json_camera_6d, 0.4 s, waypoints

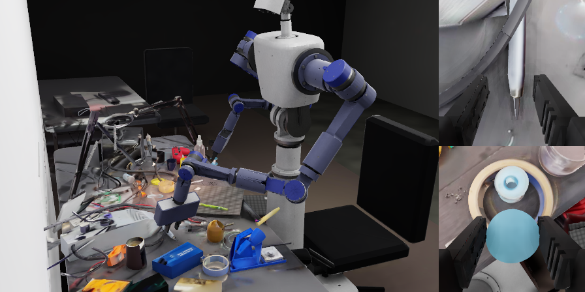R -26 54 2252, -40 82 41, 25 -33 91, 34. L -170 294 1679, -22 73 64, 84 -18 50, 29. Camera 901, 0 -94 -34
{"right": {"position": [-0.026, 0.054, 2.252], "rotation": [-0.881, -0.468, 0.074, 0.254, -0.334, 0.908], "gripper": 0.034}, "left": {"position": [-0.170, 0.294, 1.679], "rotation": [-0.487, -0.657, 0.576, 0.844, -0.184, 0.504], "gripper": 0.029}}

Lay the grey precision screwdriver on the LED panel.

{"right": {"position": [-0.045, 0.064, 2.258], "rotation": [-0.933, -0.325, 0.157, 0.266, -0.323, 0.908], "gripper": 0.022}, "left": {"position": [-0.172, 0.309, 1.695], "rotation": [-0.466, -0.661, 0.587, 0.858, -0.177, 0.482], "gripper": 0.023}}
